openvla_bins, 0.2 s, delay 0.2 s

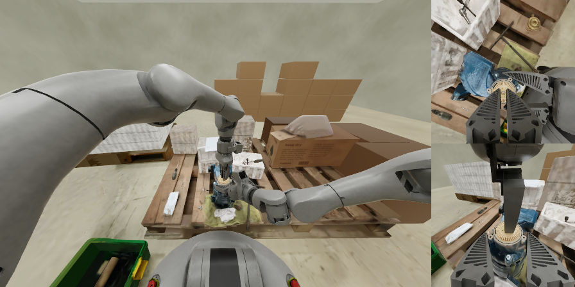R 49 222 679, -41 9 91, 87 -24 42, 101. L 47 189 676, 0 87 49, 47 44 -77, 16. Base. Camera 707, 0 -87 -50

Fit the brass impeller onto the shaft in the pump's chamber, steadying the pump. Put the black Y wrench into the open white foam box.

128 128 128 128 128 128 207 128 128 129 128 128 129 25 128 128 128
